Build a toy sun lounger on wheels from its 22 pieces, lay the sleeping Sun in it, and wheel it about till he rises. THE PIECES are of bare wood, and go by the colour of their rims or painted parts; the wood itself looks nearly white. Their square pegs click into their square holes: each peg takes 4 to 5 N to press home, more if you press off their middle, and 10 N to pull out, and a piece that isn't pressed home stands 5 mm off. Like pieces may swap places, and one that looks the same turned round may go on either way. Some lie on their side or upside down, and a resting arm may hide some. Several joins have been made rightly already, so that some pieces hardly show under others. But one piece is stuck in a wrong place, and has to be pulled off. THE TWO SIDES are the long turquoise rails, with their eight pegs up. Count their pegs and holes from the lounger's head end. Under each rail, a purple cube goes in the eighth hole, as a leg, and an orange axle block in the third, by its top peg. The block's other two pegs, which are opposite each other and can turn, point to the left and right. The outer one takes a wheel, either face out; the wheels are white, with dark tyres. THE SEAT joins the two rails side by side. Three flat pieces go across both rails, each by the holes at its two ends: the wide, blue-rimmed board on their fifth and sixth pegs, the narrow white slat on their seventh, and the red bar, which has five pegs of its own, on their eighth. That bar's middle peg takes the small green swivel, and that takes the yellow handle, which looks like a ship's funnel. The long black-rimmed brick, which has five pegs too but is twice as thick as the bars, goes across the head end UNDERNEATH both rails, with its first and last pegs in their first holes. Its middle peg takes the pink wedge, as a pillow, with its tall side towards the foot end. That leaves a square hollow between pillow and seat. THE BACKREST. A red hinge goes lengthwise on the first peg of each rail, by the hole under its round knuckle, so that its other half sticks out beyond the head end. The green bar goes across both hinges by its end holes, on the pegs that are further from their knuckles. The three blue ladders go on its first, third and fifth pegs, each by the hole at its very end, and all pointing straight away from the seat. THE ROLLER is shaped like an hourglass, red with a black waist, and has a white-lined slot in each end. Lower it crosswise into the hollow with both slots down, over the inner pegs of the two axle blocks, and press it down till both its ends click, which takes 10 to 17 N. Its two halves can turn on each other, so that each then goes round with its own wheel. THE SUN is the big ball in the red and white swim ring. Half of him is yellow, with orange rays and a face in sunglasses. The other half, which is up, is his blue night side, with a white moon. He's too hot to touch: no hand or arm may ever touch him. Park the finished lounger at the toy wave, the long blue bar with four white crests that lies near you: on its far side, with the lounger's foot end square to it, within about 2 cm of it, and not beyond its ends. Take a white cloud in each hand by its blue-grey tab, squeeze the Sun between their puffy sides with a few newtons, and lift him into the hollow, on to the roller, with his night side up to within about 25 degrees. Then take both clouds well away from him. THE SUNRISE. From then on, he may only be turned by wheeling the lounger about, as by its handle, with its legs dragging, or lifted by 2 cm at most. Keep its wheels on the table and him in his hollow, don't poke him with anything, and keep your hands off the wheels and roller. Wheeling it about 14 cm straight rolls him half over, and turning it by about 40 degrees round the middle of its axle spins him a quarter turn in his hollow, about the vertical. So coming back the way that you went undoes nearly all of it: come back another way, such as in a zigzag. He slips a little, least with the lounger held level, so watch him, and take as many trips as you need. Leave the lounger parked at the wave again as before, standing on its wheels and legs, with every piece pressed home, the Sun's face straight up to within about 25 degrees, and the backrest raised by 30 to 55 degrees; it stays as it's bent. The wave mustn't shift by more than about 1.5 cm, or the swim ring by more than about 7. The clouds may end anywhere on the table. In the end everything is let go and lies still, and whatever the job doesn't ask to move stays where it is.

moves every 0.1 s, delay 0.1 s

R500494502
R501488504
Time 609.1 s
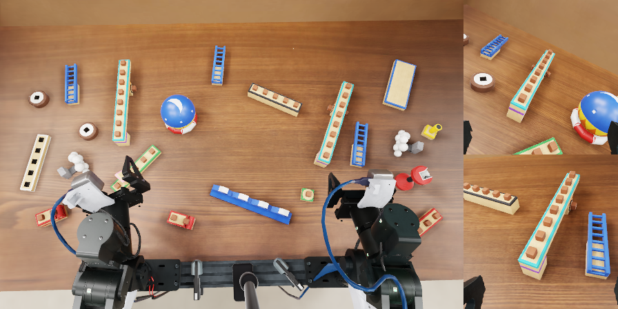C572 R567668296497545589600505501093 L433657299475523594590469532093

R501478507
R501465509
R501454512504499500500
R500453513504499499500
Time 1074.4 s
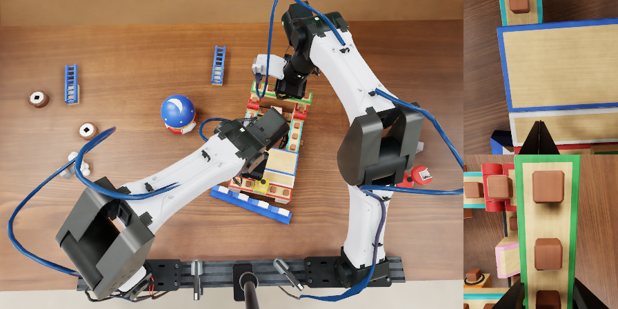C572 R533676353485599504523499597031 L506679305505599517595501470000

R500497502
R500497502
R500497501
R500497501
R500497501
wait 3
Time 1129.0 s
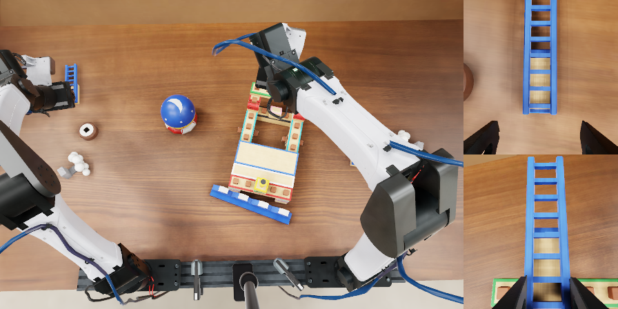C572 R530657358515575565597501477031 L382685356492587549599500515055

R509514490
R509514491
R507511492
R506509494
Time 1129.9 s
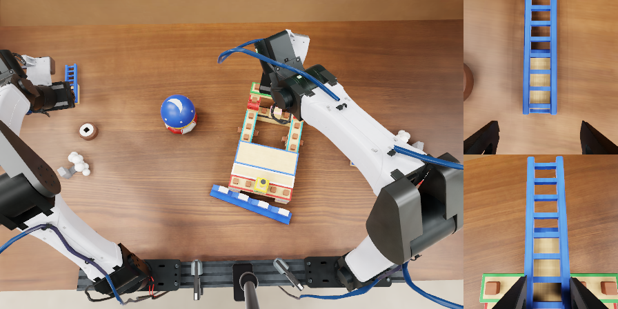C572 R532659356515575564597501477031 L382685356492587549599500515055

R502504498
hold
hold
hold
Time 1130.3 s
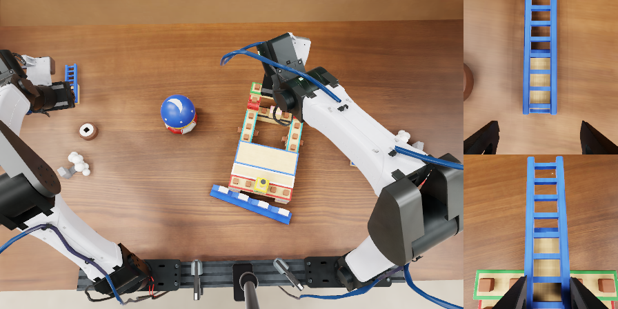C572 R532660355514576563597500477031 L382685356492587549599500515055

hold
R500505500
R499509500
R500510499
R500510499
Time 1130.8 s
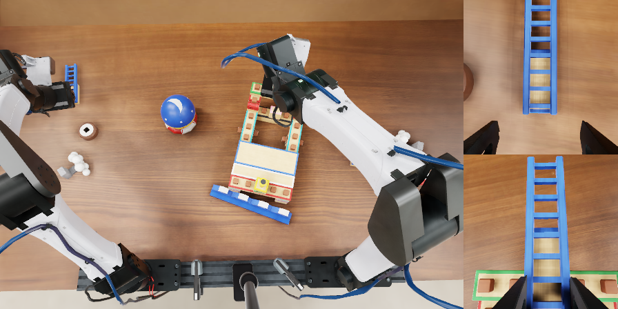C572 R532661355514576564597501478031 L382685356492587549599500515055

R500511500
R500512500
R501512500499501500490
R501513499
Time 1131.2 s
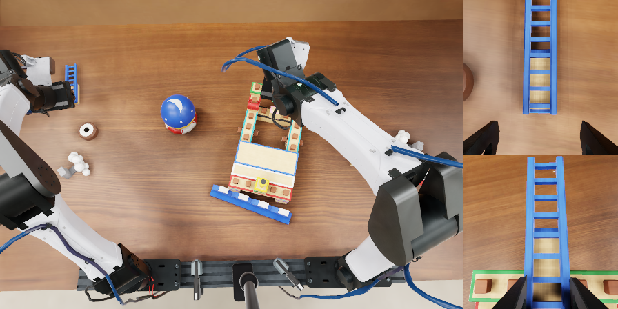C572 R532663355514575564597501478031 L382685356492587549599500515055

R501514500
R501512500
R500510500
R500509500
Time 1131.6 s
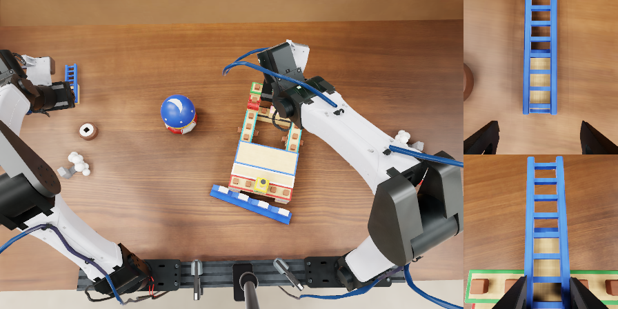C572 R532665355514575565597502478031 L382685356492587549599500515055

R500509500
R500509500
R500509500
R500508500
R500508500
R500508500
R500506500
R500503500
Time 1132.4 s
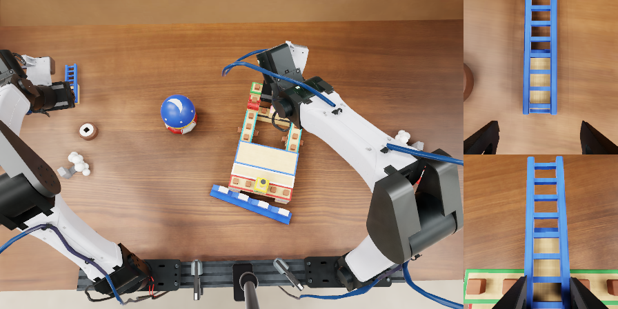C572 R533667355514576563597501477031 L382685356492587549599500515055

hold
hold
hold
R500502500
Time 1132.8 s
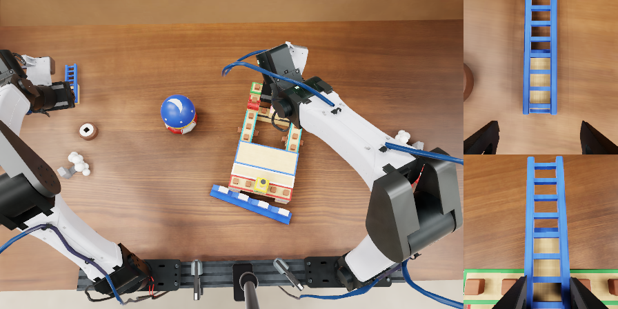C572 R533667355514576563597501477031 L382685356492587549599500515055

R500503500
R500504500499500499490
R501505500
R501505500
R500504499499500499490
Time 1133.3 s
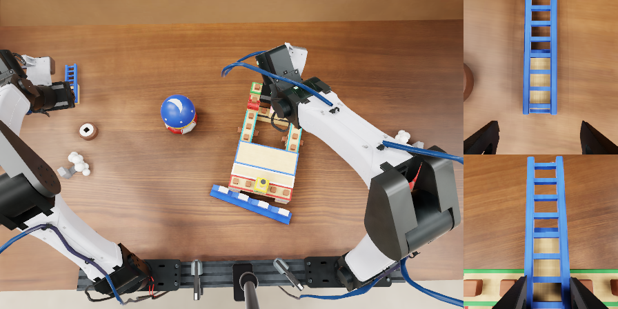C572 R532668355514576563597501477031 L382685356492587549599500515055

R501503499
R501503499
hold
hold
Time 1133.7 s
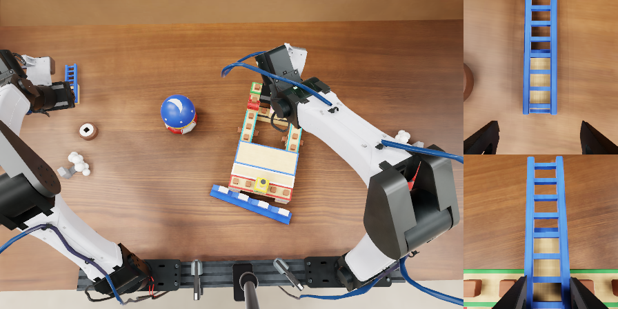C572 R532669355515577563597500477031 L382685356492587549599500515055

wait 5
R499504499
R498506499501500500490
R498506499
R498507498
R498509497499500500490
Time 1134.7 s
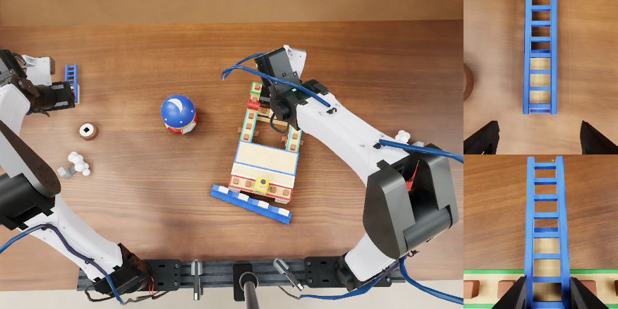C572 R532670355515576563597500477031 L382685356492587549599500515055

R499509497
R499508497
R499507498
R498507498
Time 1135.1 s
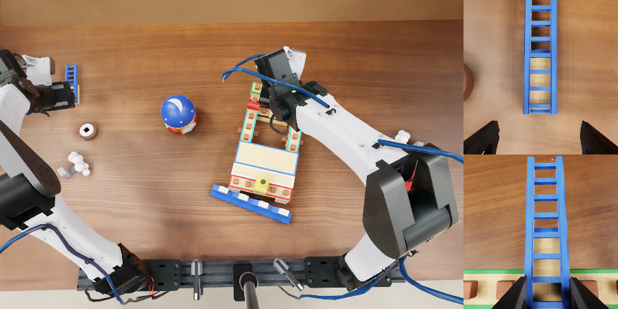C572 R532670355515576563597500476031 L382685356492587549599500515055

R498507497
R498507497
R499507498
R499507498
R499507498
R499507498
R499507498
R499507498
R499507498
R499507497
R499503499
R500498500500500500490
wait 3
R499499499
R499499499
hold
R500499500500500500514
R500499500500500500507
R500498500500500500505
hold
R499498501
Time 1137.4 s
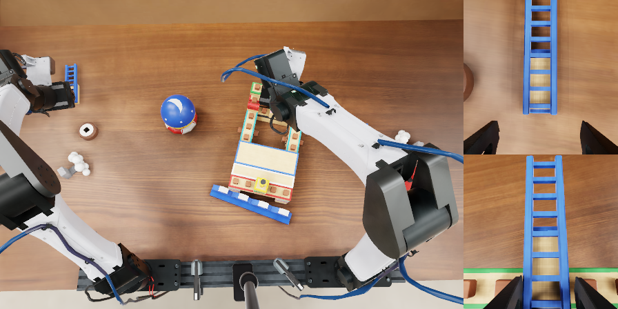C572 R533671355515576563597500476038 L382685356492587549599500515055

R499498501
R499498501
R499498501
R500498501
R500498501
R500498501
R499498501
R499498501
R500498501
R500498501
R500498501
R499498501
R499498501
R500498501
R500498501
R499492499
R498486497502499501500
R498475495
R498465493502500502500
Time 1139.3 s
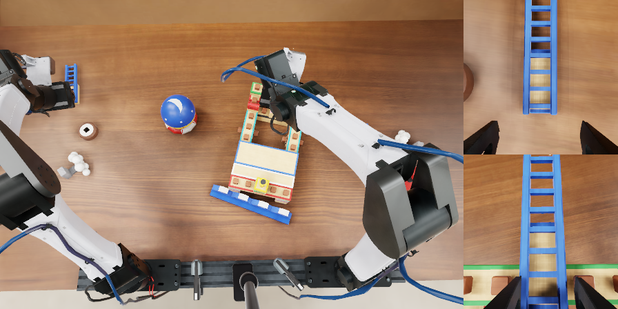C572 R533671354516577562597499476038 L382685356492587549599500515055

R509461491500501501519
R521461493500501500519
R530472493498501500509
R539483493496500500500
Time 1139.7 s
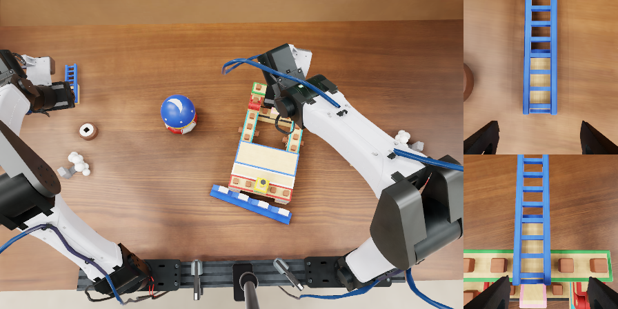C572 R537665349518580557597496475056 L382685356492587549599500515055

R533490494496498500500
R531496489494496500500
R532502483492495500500
R536508478490495499500
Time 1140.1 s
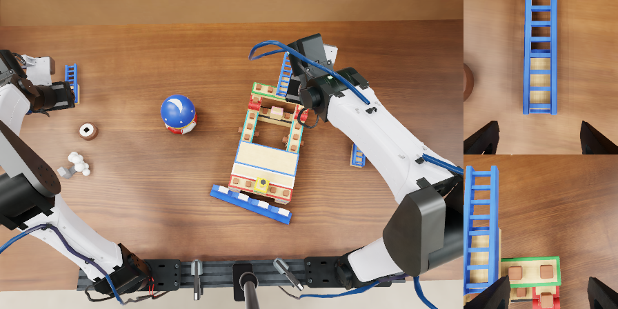C572 R549662348521583553596494472056 L382685356492587549599500515055

R536511475489495500500
R534513473489495501500
R533513472489495502500
R521509479492495502500
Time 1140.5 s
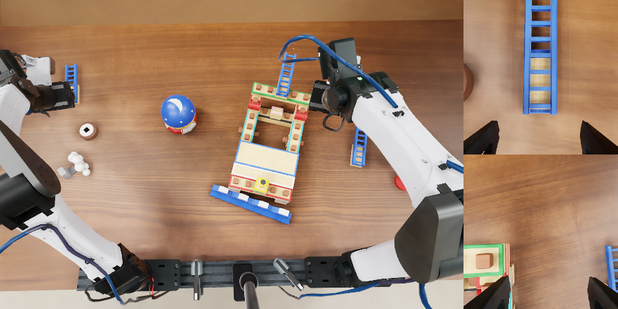C572 R562666342521588543596490472056 L382685356492587549599500515055

R519510477492494503500
R520513473492494504500
R527516467490495504500
R518511475493495504500
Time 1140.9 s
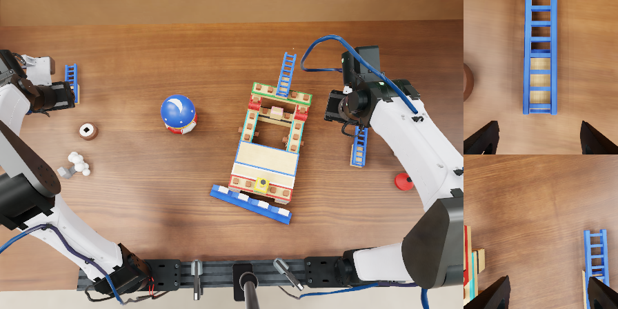C572 R571669335520592535596490473056 L382685356492587549599500515055

R514513474493494505500
R514516470493494506500
R519520464492495506500
R512515472494495505500
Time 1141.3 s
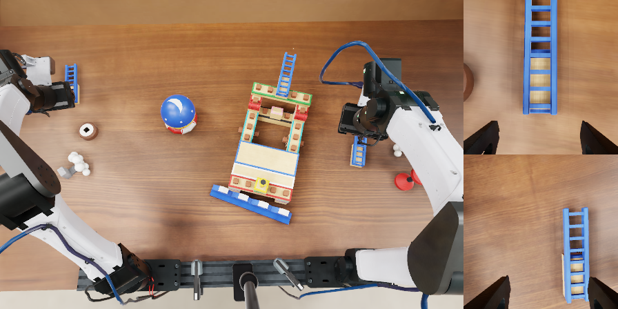C572 R579674327516595527596491474056 L382685356492587549599500515055

R507514475495495506500
R505514476496495507500
R506515475496496507500
R504513478497496506500
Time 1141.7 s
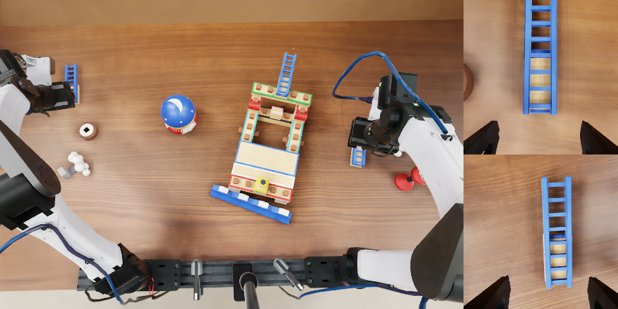C572 R584679319513597521596493475056 L382685356492587549599500515055

R501509484499495505500
R499507487500495504500
R499506489500496504500
R498506489500496504500
